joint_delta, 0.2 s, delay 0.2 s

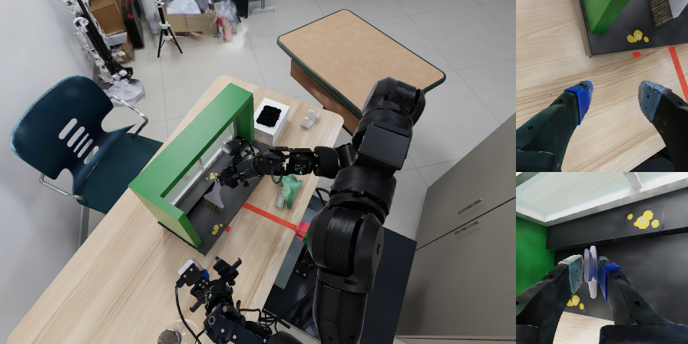R joints 7 0 -29 90 37 -34 -30, 353 16 150, 73 29 -62, -10 -85 -52, 10. L joints 24 -56 0 90 -68 -29 26, 246 240 135, 55 -50 -67, -35 -86 37, 40. Camera 66 328 902, 22 -45 -87, -90 -44 0

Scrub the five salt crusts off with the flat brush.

R483536521531513513485490 L500500500500500500500501
